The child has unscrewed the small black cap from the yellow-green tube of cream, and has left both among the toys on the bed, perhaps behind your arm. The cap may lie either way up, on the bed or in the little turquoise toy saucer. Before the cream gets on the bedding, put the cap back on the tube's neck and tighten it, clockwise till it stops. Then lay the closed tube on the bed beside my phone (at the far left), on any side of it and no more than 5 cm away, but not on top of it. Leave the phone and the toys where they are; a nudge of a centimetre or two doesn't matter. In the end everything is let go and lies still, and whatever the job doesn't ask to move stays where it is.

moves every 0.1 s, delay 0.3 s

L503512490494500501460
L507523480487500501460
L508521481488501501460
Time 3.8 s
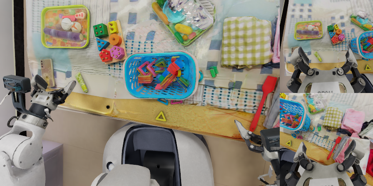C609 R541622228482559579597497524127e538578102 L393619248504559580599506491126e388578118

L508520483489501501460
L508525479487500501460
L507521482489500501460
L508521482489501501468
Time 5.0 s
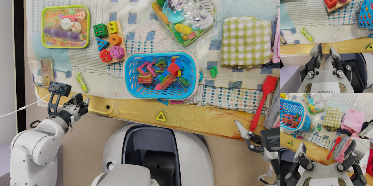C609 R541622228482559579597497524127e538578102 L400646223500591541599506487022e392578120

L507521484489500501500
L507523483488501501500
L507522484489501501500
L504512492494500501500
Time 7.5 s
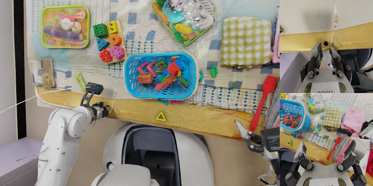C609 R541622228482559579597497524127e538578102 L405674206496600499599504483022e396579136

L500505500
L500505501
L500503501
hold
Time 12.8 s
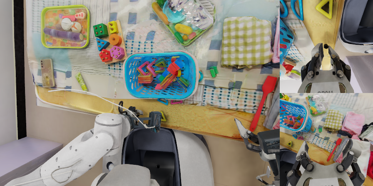C609 R537621228478554581596497528105e537578101 L443666205503600499493499400015e388573159

R473503493505493505460 L496486503494493496490
R473503493505493505471 L498486501494493495490
R468501493509491505485 L501483497491491492490
R473503493506492504495e510497499 L498487499494493494490e483491508
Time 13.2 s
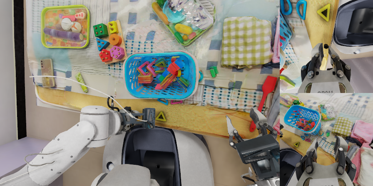C609 R526621226466543583592500538047e537576098 L444660203514598487503487401015e383571161

R473504493505492504500e512497502 L498487500494492494490e481488511
R467502493508491505500 L498483499491491493490
R473504493506493504500 L498487501493494494490
R473502494506492504500 L498487502494493494490
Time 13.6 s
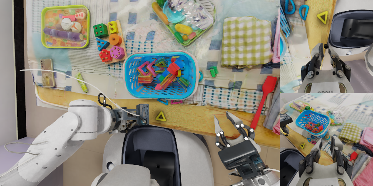C609 R515621223454532583588501548025e538576098 L445654201525594479513475404015e379569162

R468500494508490505500 L499483500491490492490e485490506
R474502495506493505500 L498488501493492495490e485489508
R473502495506493505500e509503511 L495488504494494496490
R467500494509491505500e509505516 L500483502491492492490
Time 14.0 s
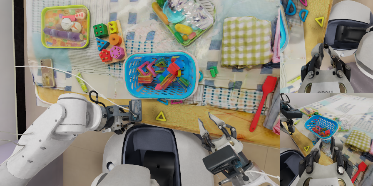C609 R504621220443520580581500558025e540576100 L446647200538588471520462410015e375567164

R473502494506492503500 L497488504494493494490
R473502496506492504500 L497488506493492494490e491492505
R468500496509491505500 L500484505490490492490e490491506
R474501496506493504500 L496490507494493496490
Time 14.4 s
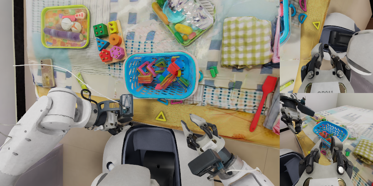C609 R492620217434507574575498567025e543578105 L446641200549580467525450417015e370564165

R474501496506493504500 L498490507494493495490
R468499495509491505500 L500485509491491492490
R474500496507493504500 L497490509493493494490
R473500497507493504500 L497490510493493494490e495493507
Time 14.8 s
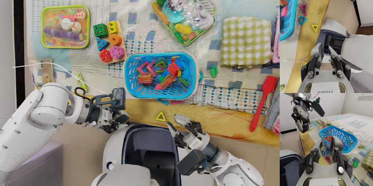C609 R482620215426495567567495574025e542581111 L447635201561571464529439426015e368562167

R467499496509491505500 L499486511491491492490e495492508
R473499498506492504500 L496492510493493496490
R475498500506493504500 L497493509493493495490
R473497499507493504500 L499490509492492493490
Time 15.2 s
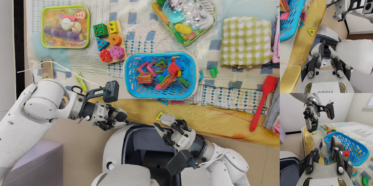C609 R471620212420483557559490580025e540584119 L448629205572559464529427438015e367560168

R473498499507493504500 L499491509493493494490
R485499500504496502500 L500495505496496497490e498496504
R488498503503496502500 L501496504497497497490e497495505
R487496503503496502500 L499496504497497497490
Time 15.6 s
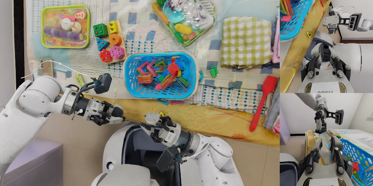C609 R460619211415473546551485585025e536587128 L448624208581549466529418450015e367559169

R487495504503496502500 L498496505497497498490
R490496502503497502500 L498496504497497498490
R492498502503498501500 L499497504498497498490
R493498502502498501500 L499498503498498498490
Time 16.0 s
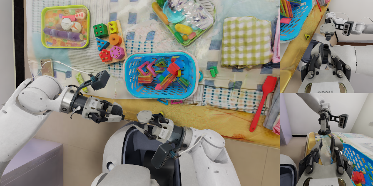C609 R455618212414468540546483587025e533588135 L449622210584543468527414456015e366558170

R493497502502498501500 L500498502498498498490
R493497501502498501500 L501498502498498499490e497495504
R493498501502498501500 L501497502498498498490e497495504
R495499501 L498499501
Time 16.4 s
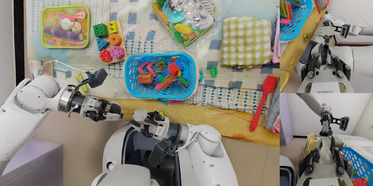C609 R453617212413466536544480588025e531588139 L448620212587540470526412459015e366558170

R497499501
Re503499504
Re503499504
hold
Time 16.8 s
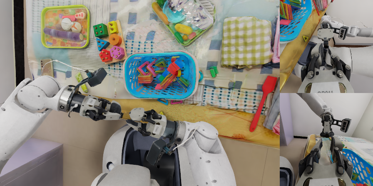C609 R451617213413464534543479588025e530588141 L449619212588537471525411462015e366557171

hold
hold
hold
R497499501
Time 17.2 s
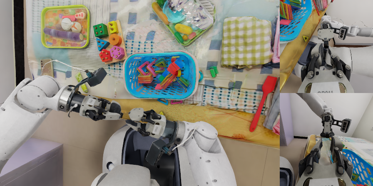C609 R450616213413464533542479588025e530588142 L449619212588537471525411462015e366557171

R495497503
R494495503
R494495503
R494496502
R495497501
R496497501
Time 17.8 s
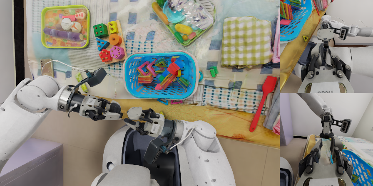C609 R449616214413464534543479588025e530588142 L449619212588537471525411462015e366557171

R496497502
R497497501
R498498500
hold
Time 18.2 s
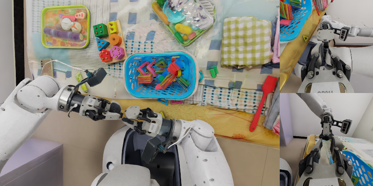C609 R447615214413464534543479588025e529588142 L449619212588537471525411462015e366557171

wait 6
R499499500
hold
R499499500500500500476
R500500500500500500476
R500500500500500500486
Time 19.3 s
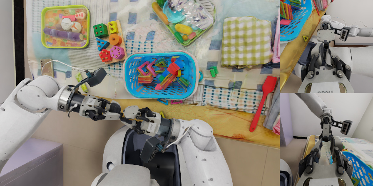C609 R447614215413464533542479588025e529588142 L449619212588537471525411462015e366557171

R500500500500500500486
R501500500500500500486
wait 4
L500501500500500500514
L500501500500500500511
L500500500499500500508
hold
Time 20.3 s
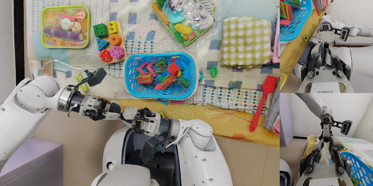C609 R446614215413464533542479588015e529588142 L449619212588537471525411462015e366557171

hold
hold
L495497502500499500510
L488495504500500500510
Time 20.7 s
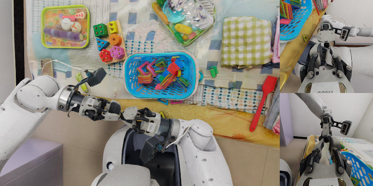C609 R446614215413464533542479588015e529588142 L448619212588537470525411462024e366557171

R500501500506502497490 L476492508500498503521
R499501501512504493490 L469490512500495505516
R499500501509503494490 L475491510500495504509
R499499502510503493490 L478498508500493507500
R499500502514504491490 L474503509500490510500
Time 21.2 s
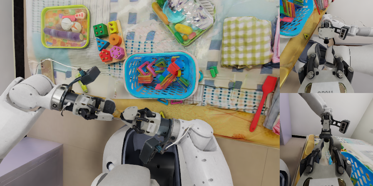C609 R446614215412465533543472586015e529588142 L442617214587539472528411463043e363555171

R499499504515505491490 L468508508499489512500
R499499505515505490490 L470511507499489513500e479486489
R498498505515505490490 L471514506499489512500
R498498506516505490490 L471515505499489512500
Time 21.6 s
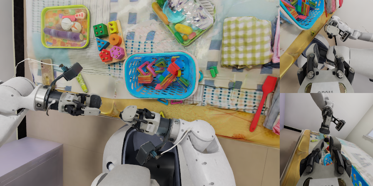C609 R445615215410469532543453577015e531588141 L432617218585550482543415468047e354551167

R498498506516505490490 L471517505498489513500
R498498506515505491490 L472517504498489513500
R496498506515505491490 L472517505499489512500
R496498506515504490490 L472517505499489512500
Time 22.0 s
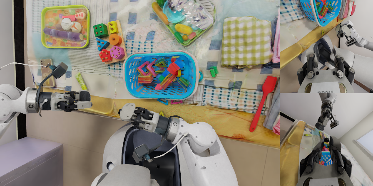C609 R444615217408476532540431561015e534588140 L420623222576564494562425479047e347546162

R496497506515504490490 L472518505498489513500
R497498507515505491490 L473518504498490512500
R496498506515505491490 L473519504499489512500
R496498506515505490490 L472520505499489513500
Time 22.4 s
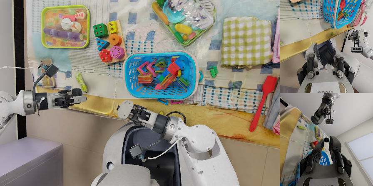C609 R443616220408482534532414541015e535587139 L408631225563577505577437492047e344543159

R496497507516504491490 L473519504498489513500
R496497507516504491490 L474519505499489512500
R496497507515505490490 L474519505499489512500e503508497
R496496507515505491490e512497507 L474520504498489512500e505510498
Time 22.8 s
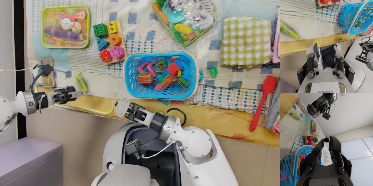C609 R442616223408487538521404518015e537587139 L397639228546588512588453507047e342543158

R497497505515504491490e514495510 L476520506499489512500
R496498503516503490490 L475521506499489512500
R496496504516504491490 L477522505498489512500
R496497504515504491490e521490522 L476523504498489513500
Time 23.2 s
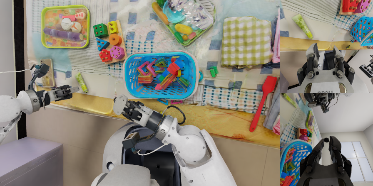C609 R441617226410492542507400496015e539586140 L386647231527595516592470523047e344545158

R497497501509502495490e524488526 L487513503500494507500
R496499497509500494490 L491513503500495506500
R496498499510502494490 L488517503499493508500
R497499499510501494490 L490517502499493508500
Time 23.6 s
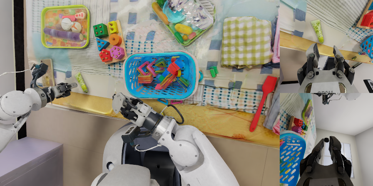C609 R440617229412494547493403475015e544584145 L376656233509598517592486537047e348549160

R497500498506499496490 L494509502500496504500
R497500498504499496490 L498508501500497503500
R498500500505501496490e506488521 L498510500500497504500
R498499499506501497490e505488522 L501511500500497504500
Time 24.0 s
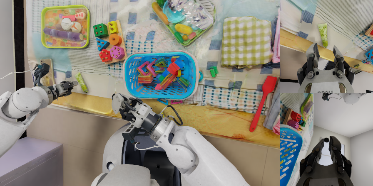C609 R440617230413495549485408464015e551579156 L372662234498599516589495545047e352552162

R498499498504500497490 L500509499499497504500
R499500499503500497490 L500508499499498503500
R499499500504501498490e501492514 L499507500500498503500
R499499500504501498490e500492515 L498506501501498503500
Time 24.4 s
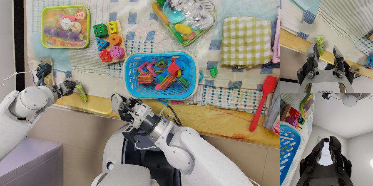C609 R440617230414496550480411459015e553575163 L372665234492599515587499549047e355554163

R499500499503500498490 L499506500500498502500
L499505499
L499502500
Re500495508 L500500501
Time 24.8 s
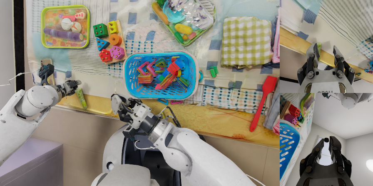C609 R440617230414496552477414455015e554572167 L372668234488598515585503552047e357556164

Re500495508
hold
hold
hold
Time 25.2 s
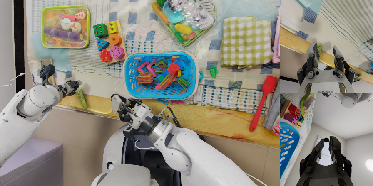C609 R440617230415496552476414455015e554571168 L372669234488598514585503553047e358556165

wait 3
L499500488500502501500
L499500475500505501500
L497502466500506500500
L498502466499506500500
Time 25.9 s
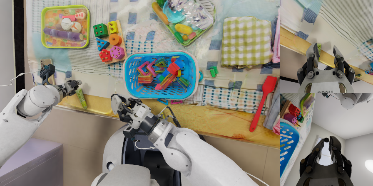C609 R440617230414496551476414454015e554571169 L372669234487598515585503552047e357556164

L499503467499506500500
L499504471500505500500
L499504478499503499500
L500509489
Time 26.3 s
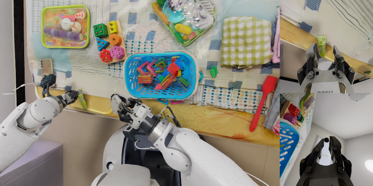C609 R440617230414496551476414454015e554571169 L371669222488598516589504546047e351555156

L500513496
L500515496
L500513497
L500510498
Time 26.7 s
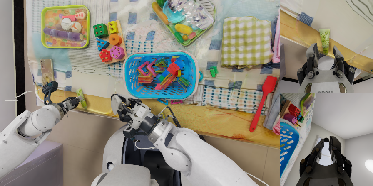C609 R440617230414496551476414454015e554571169 L370671216489598516591503542047e349554152

L500506498
L500506498
L500507498
L500507498
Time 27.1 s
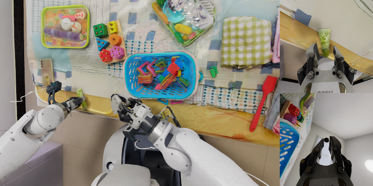C609 R440617230414496551476414454015e554571169 L370675216489598516590503543047e351557153

L500506498
L500506498
L500504499
L500502498
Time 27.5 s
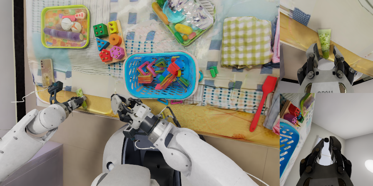C609 R440617230414496551476414454015e554571169 L370678216489598516590503543047e353558154

hold
hold
hold
hold
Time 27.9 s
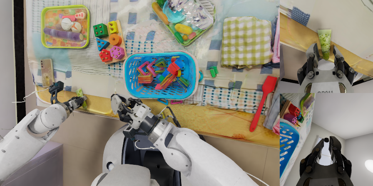C609 R440617230414496551476414454015e554571169 L370679215489598516590503542047e353558154

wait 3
L499500500500501501460
L499500500500501501460
L500500501500500500466
L499500501500499500474
L499500501500499500474
L500500501500500500474
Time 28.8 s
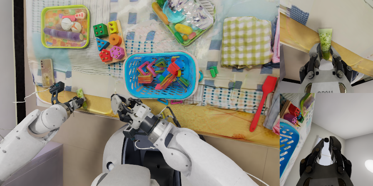C609 R440617230414496551476414454015e554571169 L371679215489598516591504541028e353558154

L501489501
L501479501
L506464502
L512455503
L511470504
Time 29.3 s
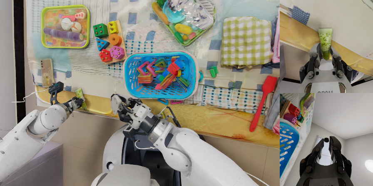C609 R440617230414496551476414454015e554571169 L370677215488598515591504541028e352557153

L505489503
hold
hold
hold
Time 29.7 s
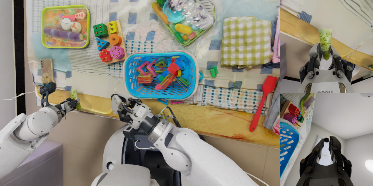C609 R440617230414496551476414454015e554571169 L373664215489598516591504541028e346551151

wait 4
R499500500 L509490508503496498490
R498500501 L518481516505493495490
R498500501 L521478519506494494490
R497500502e496491516 L520478518506494495490
R497501503e495489520 L521477518506493495490
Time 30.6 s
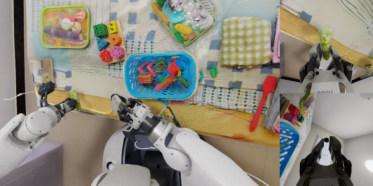C609 R439617230414496551476414454015e554571170 L376661217490598517589501545028e346551151

R495500501 L522479518505493494490
R495501501 L522479518505494494490
R495500502 L522477518506493494490
R495501502e494492514 L522478518506493495490
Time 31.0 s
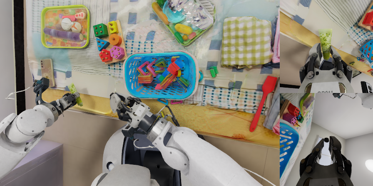C609 R439617231415496552476414455015e553568174 L384652225495597524584491554028e346552150

R495501503e492490517 L522479517506494495490
R494500502 L523478518506493494490
R495500502 L522478517505493494490
R494500503 L521477519506494495490
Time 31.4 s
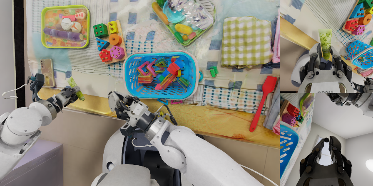C609 R437617232415496552476414455015e551567177 L392643233499595532577480560028e348554150

R493500503e491494512 L520476519506494496490
R494500504e490492514 L521478517506494496490
R493500503 L523478517506495496490
R494501503 L524479515505494495490
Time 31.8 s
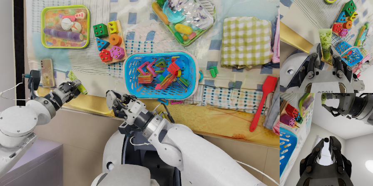C609 R435617233414496552476414455015e549566179 L400635240503592538569470566028e349554153

R494500503 L521480515505495495490
R496500502e493495509 L515487510504497497490
R496500503e493493510 L513491504503497497490
R495500501 L515495499503497497490e502501503
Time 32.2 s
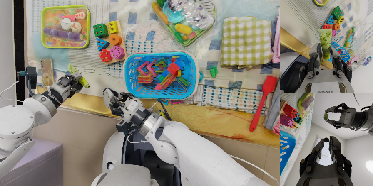C609 R433617235414496552476414455015e546564183 L410625247506589546559460570028e351554158

R496500501 L515495499502497497490e501498505
R497500502 L511496499502498499490
R498501502 L509496501502498499490
R498500501e494495507 L510498499501498498490e499496506
